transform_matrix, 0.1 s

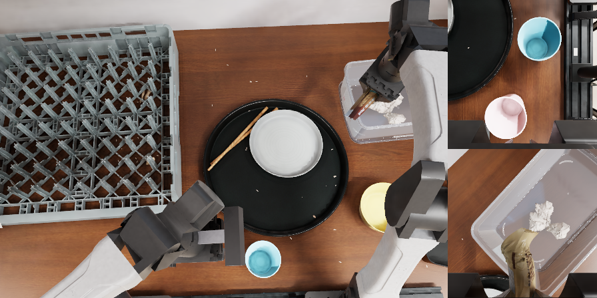R 440 -309 174, 32 -22 -92, -67 -74 -6, 26. L 128 95 158, 5 -32 -95, -100 0 -5, 20. Camera 37 17 902, 36 1 -93, -3 -100 -2
right matrix: 0.666 -0.674 0.320 0.440 -0.641 -0.736 -0.217 -0.309 0.382 -0.061 -0.922 0.174; gripper: 0.026
left matrix: -0.012 -0.999 0.048 0.128 -0.947 -0.004 -0.321 0.095 0.321 -0.050 -0.946 0.158; gripper: 0.020

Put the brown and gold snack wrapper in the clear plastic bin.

right matrix: 0.561 -0.781 0.275 0.454 -0.735 -0.622 -0.270 -0.346 0.382 -0.051 -0.923 0.159; gripper: 0.000
left matrix: -0.010 -0.999 0.048 0.128 -0.947 -0.005 -0.322 0.095 0.322 -0.048 -0.946 0.158
